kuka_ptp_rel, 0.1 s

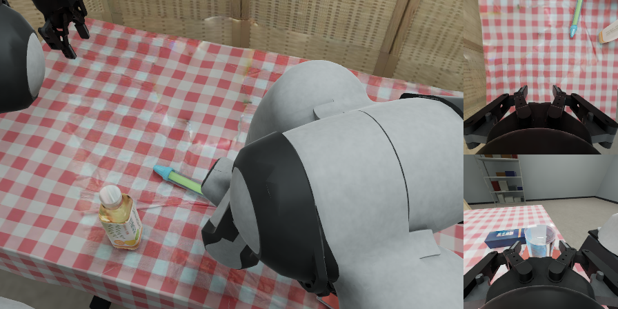R joints 27 19 3 -144 -44 103 123, 300 -253 79, -19 -88 -44, -98 21 0, 85. L joints -1 27 22 -95 -21 115 76, 631 417 203, -1 -17 -98, -100 4 0, 58. Camera -54 -105 927, 55 13 -83, 24 -97 0

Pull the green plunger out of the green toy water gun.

R: PTP_REL {A1 0.56, A2 -0.15, A3 0.44, A4 0.89, A5 0.78, A6 -0.98, A7 -0.26}
R: GRIP(84.9)
L: GRIP(58.3)
